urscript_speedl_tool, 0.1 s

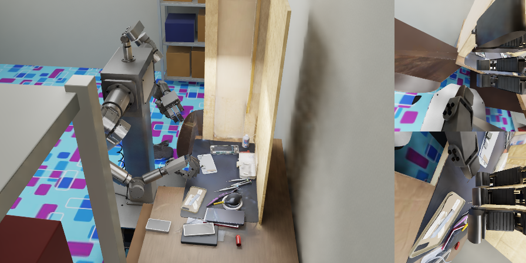R -17 1248 1429, 57 82 -7, -78 57 26, 0, tips -61 -84 119, -58 -90 114, -31 -92 91, -6 -90 63. L -126 1180 1849, 22 98 -4, 64 -17 -75, 21, tips -57 92 118, -57 116 114, -34 142 123, -11 105 31. Camera 1291, 0 56 83, 100 0 0

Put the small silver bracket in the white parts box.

speedl(in_tool([-0.032, -0.033, 0.017, -0.02, 0.02, -0.01]), a=5) # right
rq_move(255) # right
set_thumb([0.000, 0.000, 0.000]) # right
set_index([0.000, 0.000, 0.000]) # right
set_middle([0.000, 0.000, 0.000]) # right
set_ring([0.000, 0.000, 0.000]) # right
speedl(in_tool([0.000, 0.000, 0.000, 0.00, 0.00, 0.00]), a=5) # left
rq_move(211) # left
set_thumb([0.000, 0.000, 0.000]) # left
set_index([0.000, 0.000, 0.000]) # left
set_middle([0.000, 0.000, 0.000]) # left
set_ring([0.000, 0.000, 0.000]) # left
